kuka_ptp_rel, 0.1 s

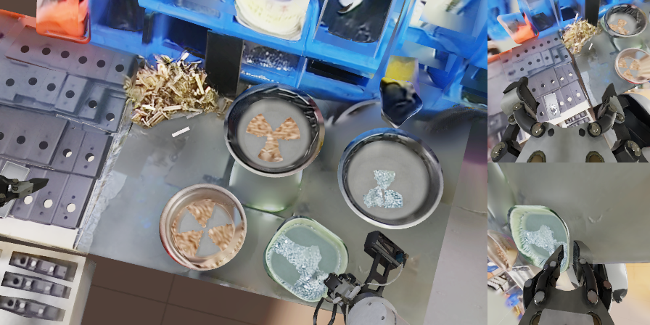R joints -101 -87 78 -119 -71 33 69, 314 -124 29, 39 24 -89, -31 -87 -37, 17. L joints 101 -68 -136 -112 34 -49 -66, 360 451 222, 75 -30 -59, -39 -92 -2, 121. Camera 191 26 1021, 30 7 -95, 24 -97 0

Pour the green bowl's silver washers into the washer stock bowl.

R: PTP_REL {A1 -0.08, A2 -0.03, A3 0.01, A4 0.05, A5 0.06, A6 -0.10, A7 -0.25}
R: GRIP(0.0)
